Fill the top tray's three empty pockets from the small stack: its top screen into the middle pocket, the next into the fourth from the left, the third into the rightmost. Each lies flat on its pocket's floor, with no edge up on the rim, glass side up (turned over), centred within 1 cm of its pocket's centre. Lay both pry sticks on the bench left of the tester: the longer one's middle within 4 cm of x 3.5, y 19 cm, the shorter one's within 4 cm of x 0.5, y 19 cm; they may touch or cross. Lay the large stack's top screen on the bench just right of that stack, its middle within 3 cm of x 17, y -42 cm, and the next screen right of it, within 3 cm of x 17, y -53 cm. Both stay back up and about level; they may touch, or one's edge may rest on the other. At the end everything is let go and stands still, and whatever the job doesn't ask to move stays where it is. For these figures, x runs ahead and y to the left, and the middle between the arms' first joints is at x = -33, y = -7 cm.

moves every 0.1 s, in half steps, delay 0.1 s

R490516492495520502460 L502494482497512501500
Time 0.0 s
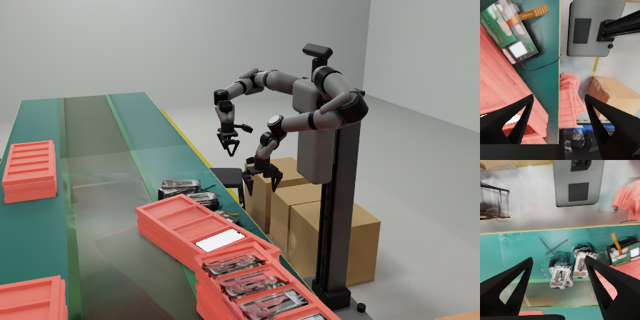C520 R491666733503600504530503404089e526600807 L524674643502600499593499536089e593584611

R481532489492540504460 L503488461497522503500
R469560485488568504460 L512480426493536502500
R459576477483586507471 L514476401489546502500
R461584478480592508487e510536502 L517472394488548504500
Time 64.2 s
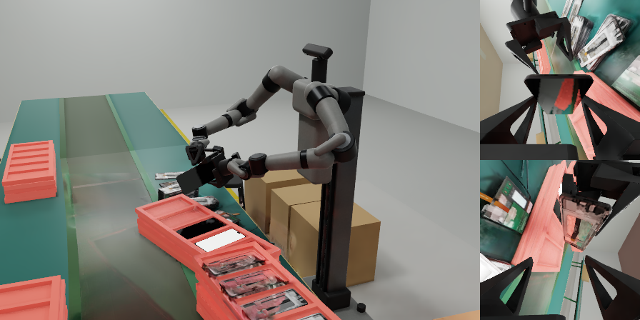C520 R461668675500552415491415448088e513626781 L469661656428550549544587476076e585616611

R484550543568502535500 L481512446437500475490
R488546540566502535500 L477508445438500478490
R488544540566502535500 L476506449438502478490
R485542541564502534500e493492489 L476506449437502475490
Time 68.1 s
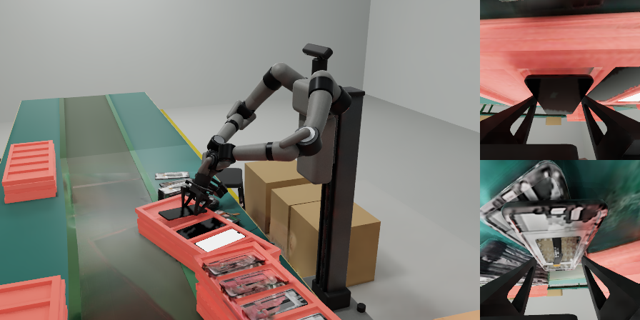C520 R455705692458591494512499401076e511628772 L458686629461586467564500423076e560616621

R500500500500500500484 L508516503503500497490
R500494500500500500484 L506510506506502494490
R500488500500500500484 L504508506508500490490
R499480502 L506508502509500488490
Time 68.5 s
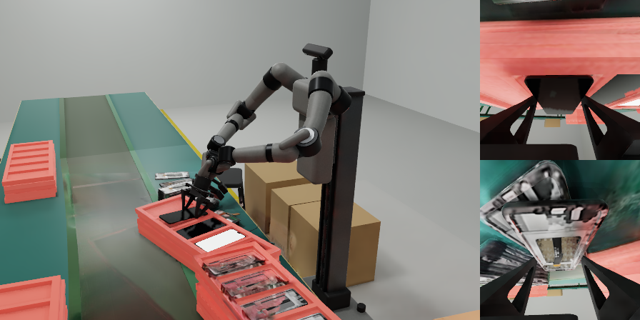C520 R455705692458591494512499401076e510628772 L458689629463588469565500424076e559617622

R500472500 L504504501509500488490
R498464499497500497490 L501498498505500493490
R497464508491502495490
R495456509480500491490 L503498497501500498514
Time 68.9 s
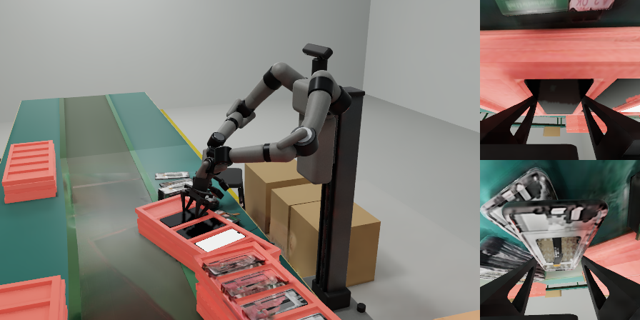C520 R457701690460591491513496401076e510626773 L459690630468591474565501424076e557617623

R496452505471500485490
R495454507469500485490
R499456504467498484490 L501498496498500499496
R503458499467498484490 L501496498
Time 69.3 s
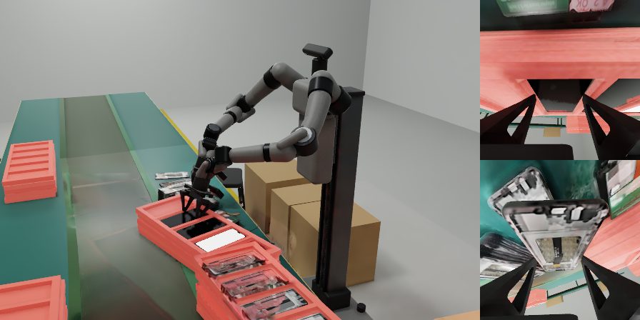C520 R456692690469591472511474404076e511622780 L459690630468591474564501424081e557617623

R504460499470500483490 L501492498
R509462493468498482490 L500484500
R508462490467498484490 L500480500
R507466486467498484490 L500472500
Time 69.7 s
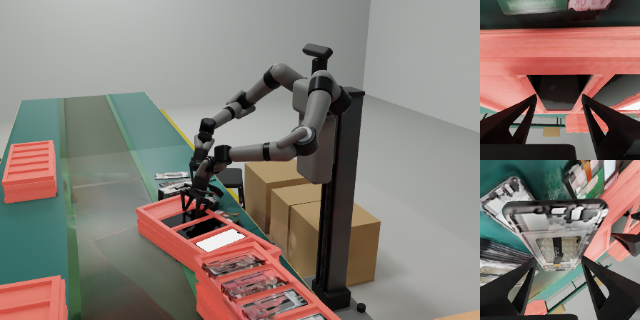C520 R457683688479585451508452413076e512620784 L459689630469591473565500424078e557616622

R500500500500500500490 L500500500
R500500500500500500490 L500500500
R505496498
R501488496494498498490
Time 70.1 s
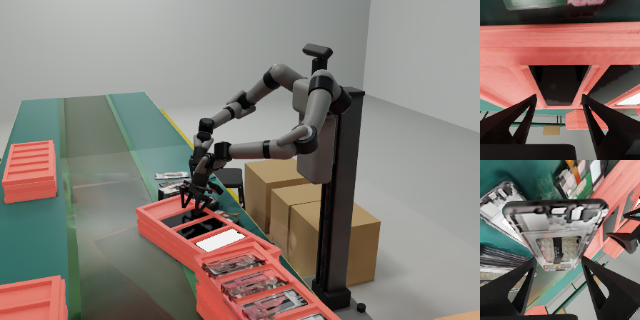C520 R457682687482582446506446416076e512620785 L458686629468591473565500424078e557615622

R500494500 L503504503
R500494500 L501504503
R498496506502500501490 L502508505
R498496512506500502490 L505512504503502499500
R500484500491500495490 L504496501
R505470487477498487490 L501478503
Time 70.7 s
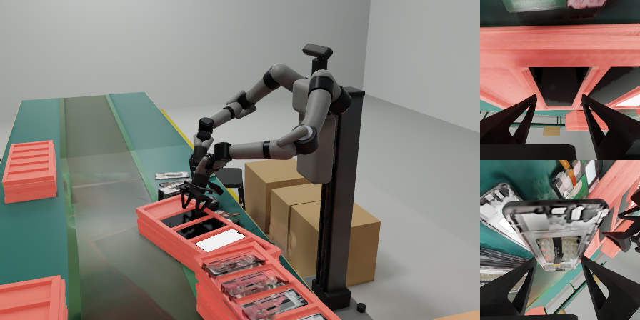C520 R458681687483581444506444417076e512620785 L459687630469591474565500424078e557615622

R506464477467498484490 L503460499
R508474477468500482490 L499444496
R514476473466500481490 L501450496511500506512
R513472469466498481490 L505460498523498513512
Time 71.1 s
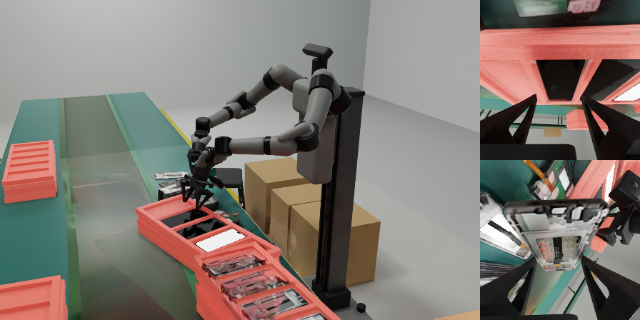C520 R458674683492567427499426432076e513622785 L459678631468592478564504423082e560612619

R515468465466498481490 L515462501539496521507
R513468464466498483490 L522462510553496525500
R512468466466498483490 L527466514556494527500
R512470466466498481490 L530472517557494525500
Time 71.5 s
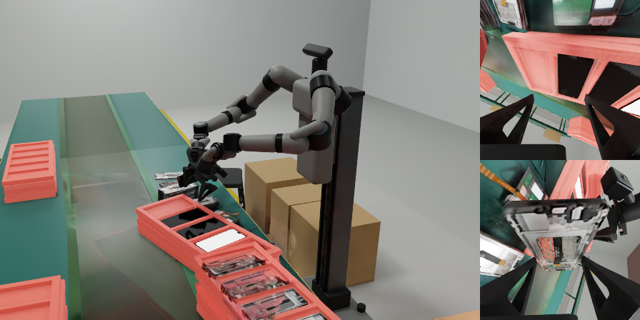C520 R461669676500549413490413451076e513627782 L462669635452587509561540432088e570610614

R512466466464500483490 L535480532559494525500
R512466466464500483490 L538486537558494527500
R514468467466498481490 L541490540559496525500
R512468468466498483490 L539492540557496525500e545510493
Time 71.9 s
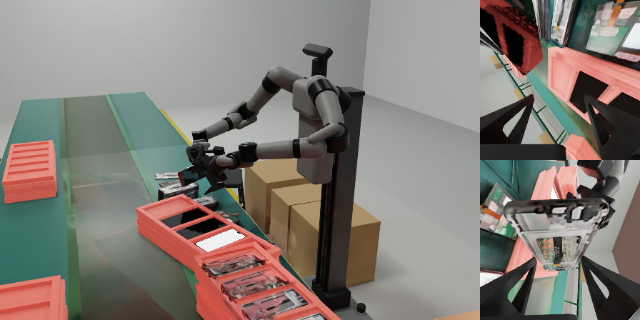C520 R462663671504530405481407470076e514632778 L467664643438568538553573456088e581611610

R510470474472498488490 L538486541556496527500
R507480481480498491490 L538486548559496525500
R503486491489500494490 L535492551561498524500
R499490497 L531492549559498525500
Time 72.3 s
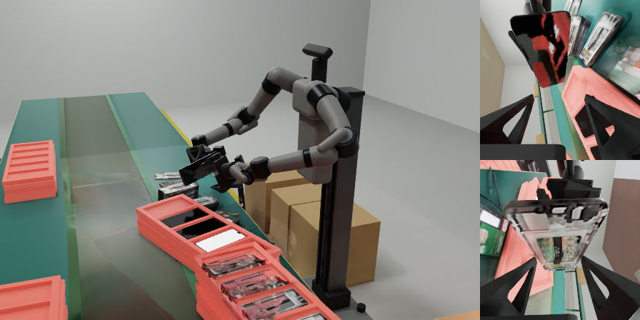C520 R464660667507514401474405484076e514636774 L474660651426534558537593492088e588615610

R500496500 L511492553537496515500
R500496500 L493494559517498506500
L485490548505500504500
R500496500 L486498533e498532512
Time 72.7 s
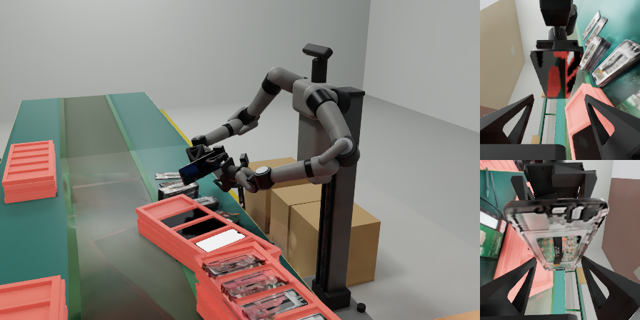C520 R464659666507513401473405485076e514636774 L475657662423512562527595515088e589624612

L494506517e501524509
L497504508
L500504500
hold
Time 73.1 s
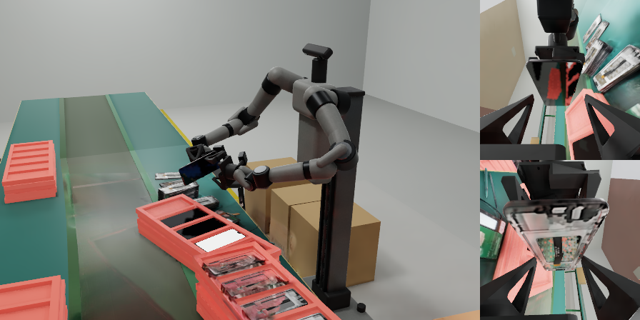C520 R464659666507513401473405486076e514636774 L474658664423512562528595515088e589627614

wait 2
L490496509
L482490519
L482488527
L483488528
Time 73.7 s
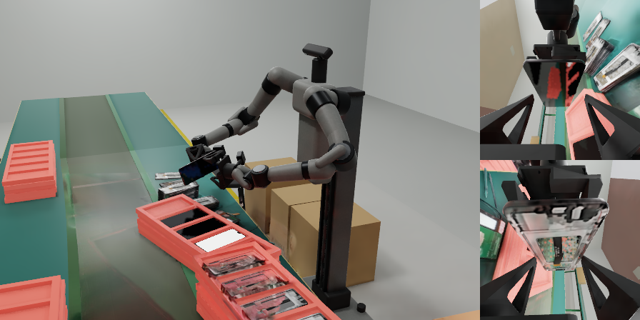C520 R464659666507513401473405486076e514636774 L471657666422513562527595514088e588628614

L493498519
L500498511
L501500503500500500471
L501500503500500500471
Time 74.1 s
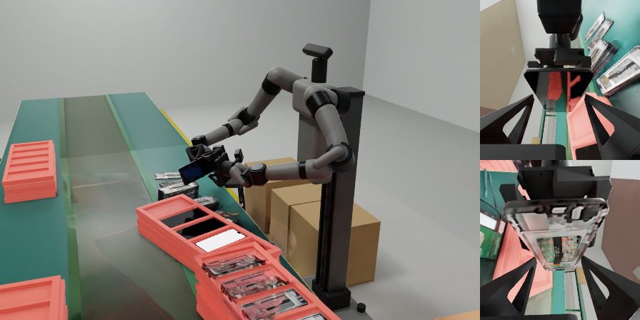C520 R464658666507512401473405486076e514636774 L470656668422513562527595515082e587629615

L501500503500500500484
L501500503500500500485
L501500503500502500485
hold
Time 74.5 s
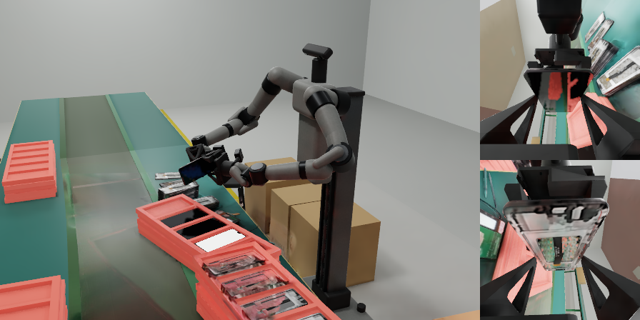C520 R464658666507512401473405486076e514636774 L470656668422513562527595515076e587629615

hold
hold
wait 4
R500502500500500500514
R500500500500500500514
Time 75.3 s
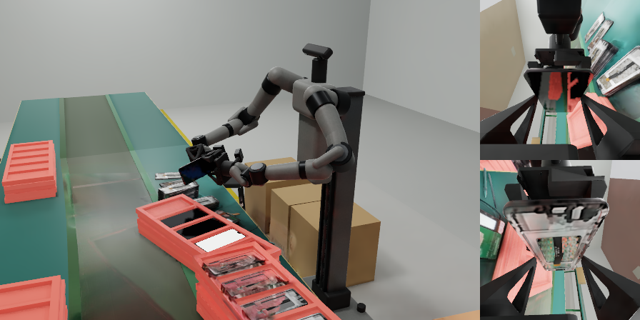C520 R464658666507512401473405486076e514636774 L470656668423513562527595514076e587629615

R500502500500500500512
L496498494
L496498494
L497500497
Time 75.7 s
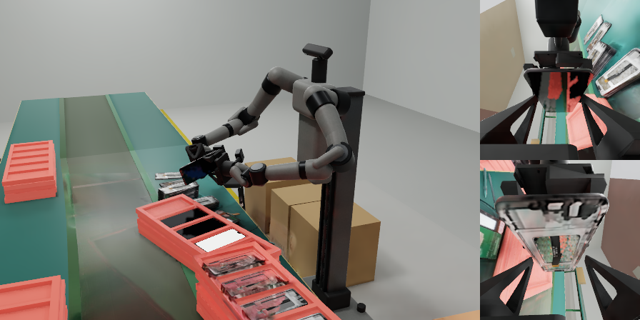C520 R464658666507512401473405486088e514636774 L471657669423513563528595514076e587628615

L497500497
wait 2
R491500518 L504500482498498499490
R483500536 L511500464494498498490
R479500563520498520500 L492506459471500487490
R482500579540496538500 L468508465446500478490
R479498588551494548500 L451500472437500479490
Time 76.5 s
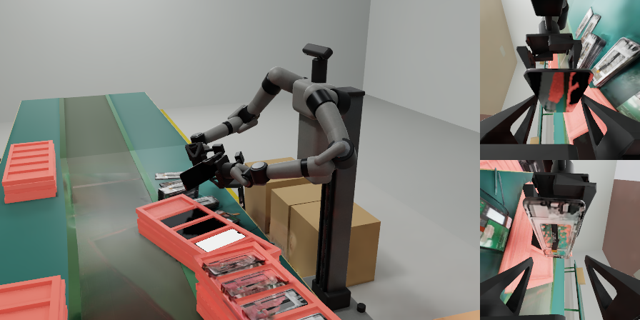C520 R463659673508520402480404479088e514633778 L470660663424528559535594501076e586624613

R479500588551496548500 L454498481437502479490
R483506589551496546500 L455504484439502476490
R485504590551494546500 L451502478440500476490
R483500570540496536500 L447502475440500478490
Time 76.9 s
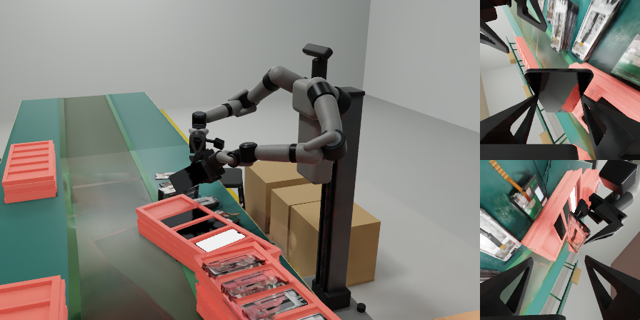C520 R460660692498556417515419444088e515619791 L460662657434567534552573456076e575616613

R486498550527500525500 L450504480438502478490
R490502526514500514500 L449500484438502478490
R496502511506500506500 L449498484440502478490
R496500505 L453502489440504476490
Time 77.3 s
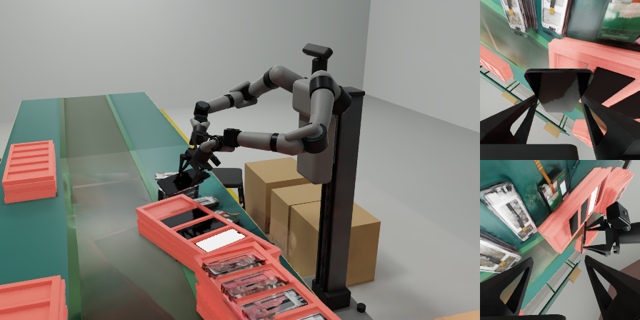C520 R459660697493565424524427436088e516612795 L452664651447585503562542434076e562612618

R496500505 L457508491439504476490
R496498505 L462520495454504481490
R497498503 L464528500470504489490
R497500503 L476548496485502495490
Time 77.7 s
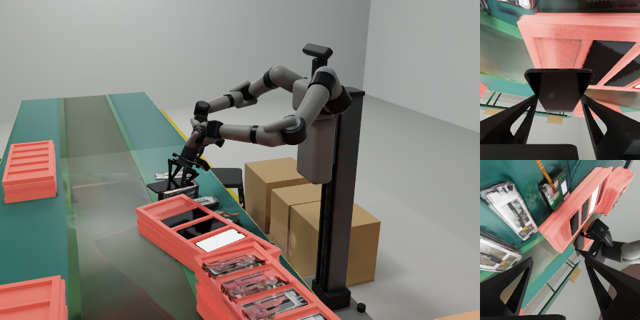C520 R458660698492565424524428435088e517612796 L442668648459586470565504424076e547610630

L486562497
L491552501
L497542501
L497518508
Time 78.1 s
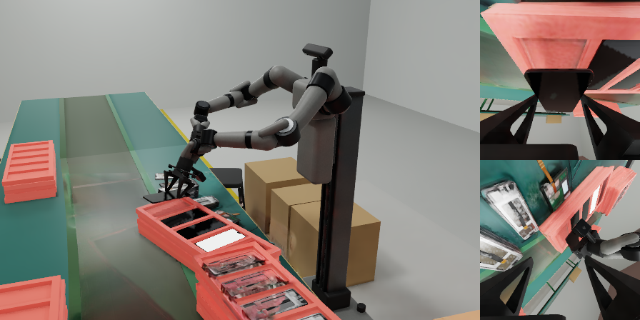C520 R458660698492565425524428435088e517612796 L441678645462586466566500425076e543612634

L497504508
L499500504
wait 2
L500512513501504498490
L501524520501506498490
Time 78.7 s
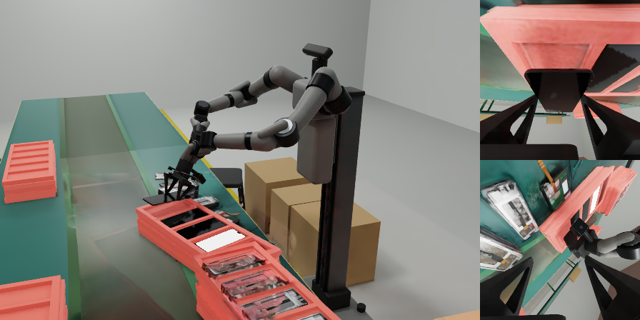C520 R458660698492565425524428435088e517612796 L440679646461586467565500424076e543613635

L500526519
L504530508
L504520499
L502508501
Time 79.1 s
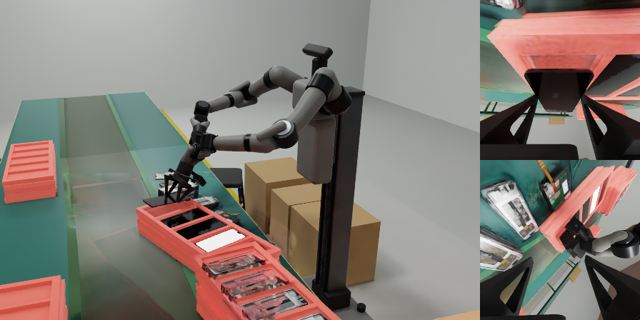C520 R458660698492565425524428435088e517612796 L440683649461586468563500423076e542615637

hold
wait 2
L500514500501500498490
L503526499
L506526500501498496490
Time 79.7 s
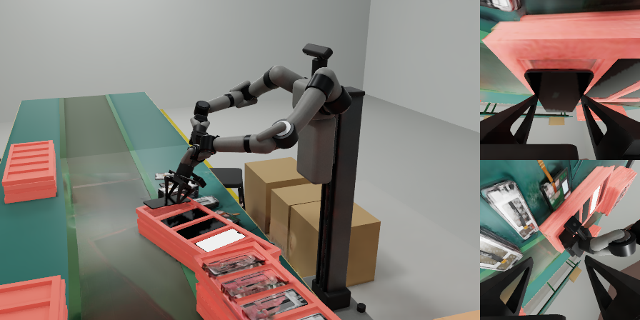C520 R458660698492565425524428435088e517612796 L440685649461586468563500423076e541616638

L508522503502498494490
L505514504505500493490
L504510506507500492490
L501506503510498491490
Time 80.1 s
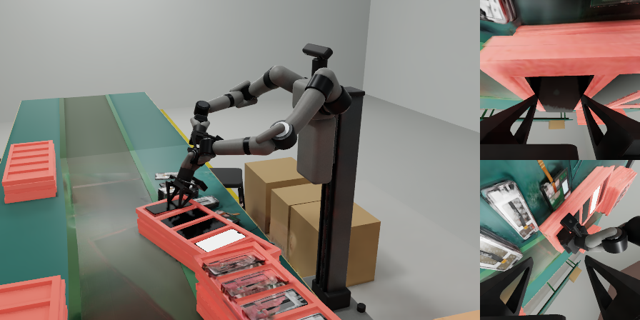C520 R458660698492565425524428435088e517612796 L442689649465589470564498423076e540617639

L499508502510500489490
L501504504506500494490
L501500504
L500500500503500499514
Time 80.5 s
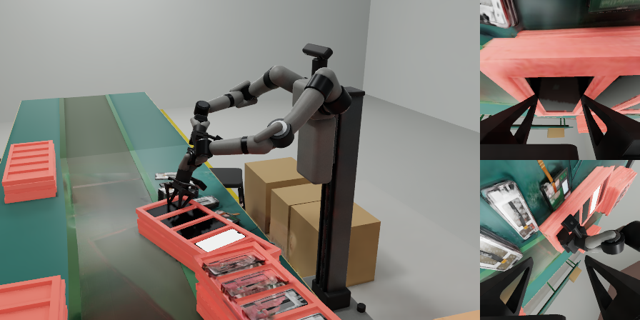C520 R458660698492565425524428435088e517612796 L442691649470591473564498423076e539616641

hold
hold
L501498503500500500496
hold
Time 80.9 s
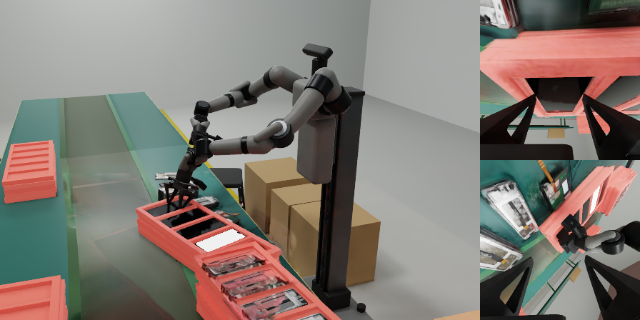C520 R458660698492565425524428435088e517612796 L442691649470592473564498423081e539616641

hold
hold
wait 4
L500496500
L500492500
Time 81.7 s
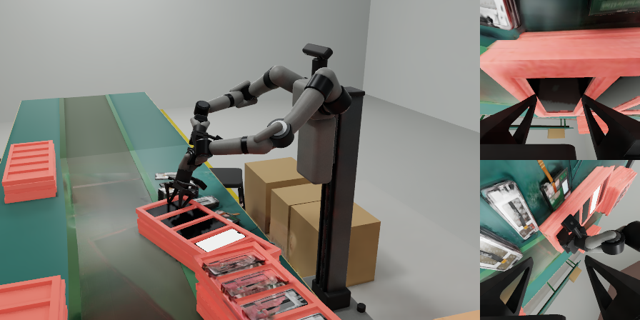C520 R458660698492565425524428435088e517612796 L442691650470592474564499423078e539616641

L498486499
L496478499
L499470497
L499464497
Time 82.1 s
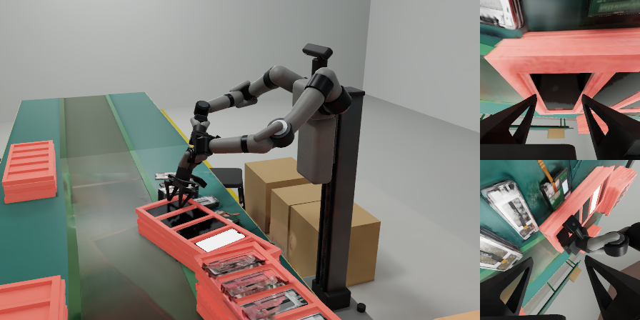C520 R458660698492565425524428435088e517612796 L441687651470592475563500423078e539615640

L499454491
L502450488
L510440491501500496512
L520434490505500493512
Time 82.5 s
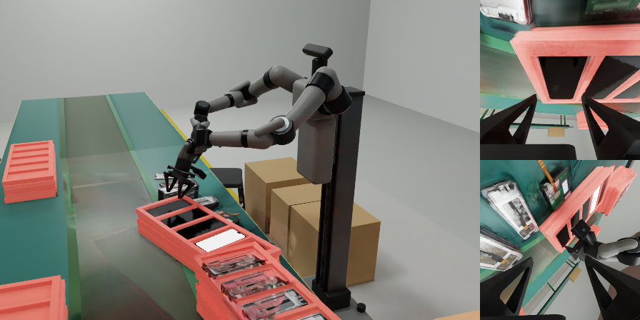C520 R458660698491565425524428435088e517612796 L442677652471593476563500423082e541610636

L549432452506498489507
L575432416509496486500
L591448378507494486500
L592460368507494486500
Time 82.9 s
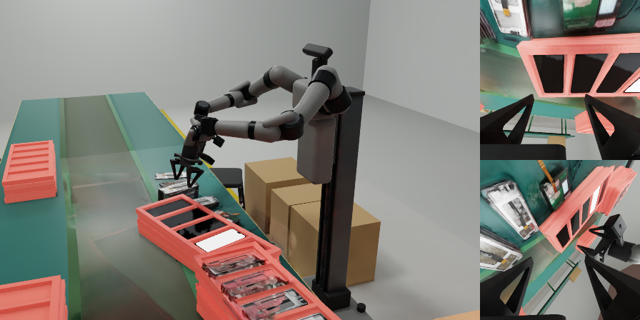C520 R458660698491565425524428435088e517612796 L453665645477596483563501422088e548604628

L571474398504494489500e555454458
L548480432503496492500e536464477
L520486473
L508500490
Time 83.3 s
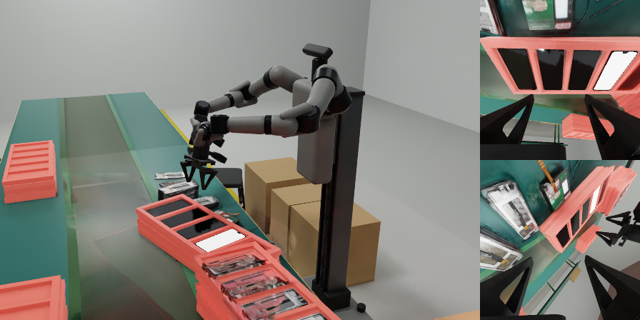C520 R458660698491565425524428435088e517612796 L465660627485598486566499425088e558597619

L501502496
hold
hold
L501504498
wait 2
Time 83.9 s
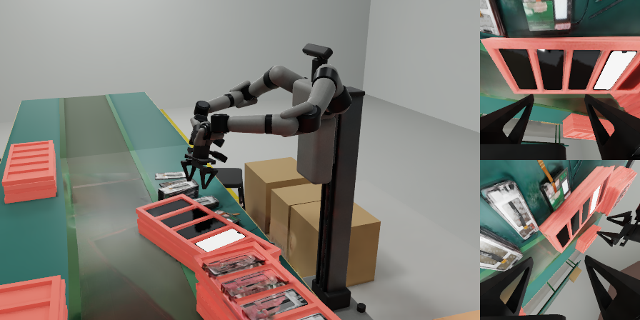C520 R458660698491565425524428435088e517612796 L465659627484598487565500424088e558596619

hold
hold
hold
hold
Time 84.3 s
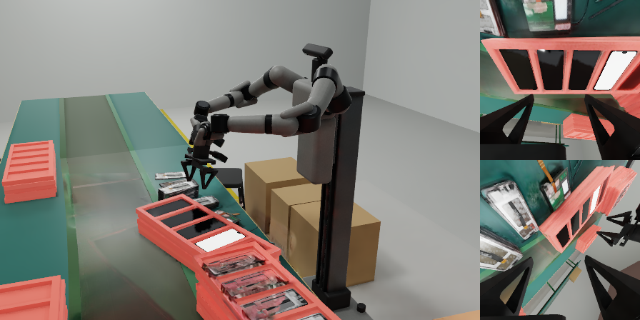C520 R458660698491565425524428435088e517612796 L465659627484598487565500424088e558596619

hold
hold
hold
hold
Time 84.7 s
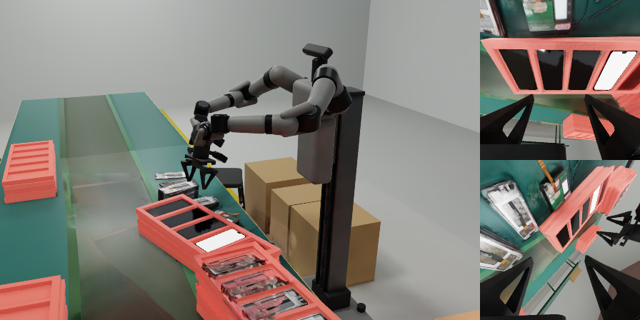C520 R458660698491565425524428435088e517612796 L465659627485598487565500424088e558596619

hold
hold
hold
